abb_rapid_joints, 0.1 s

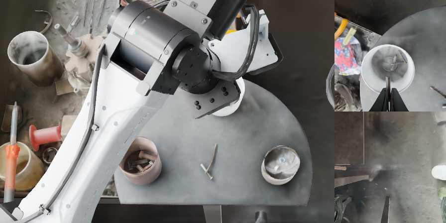R joints -13 77 97 -83 -6 -10, 277 -276 306, 47 0 -89, -2 -100 -1, 98. L joints -36 108 133 -93 -1 32, 314 3 307, 31 -21 -93, -89 -40 -20, 5. Camera 3 -8 905, 41 12 -91, 3 -99 -11
T_ROB_R: MoveAbsJ [-12.8,77.4,97.4,-83.1,-6.2,-10.4], vmax, fine, tool0;
T_ROB_R: g_MoveTo 98.1;
T_ROB_L: MoveAbsJ [-36.0,108.0,133.2,-93.3,-0.6,31.6], vmax, fine, tool0;
T_ROB_L: g_MoveTo 5.5;

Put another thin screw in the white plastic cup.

T_ROB_R: g_MoveTo 98.2;
T_ROB_L: MoveAbsJ [-36.1,112.7,133.5,-93.5,-2.9,31.3], vmax, fine, tool0;
T_ROB_L: g_MoveTo 1.0;
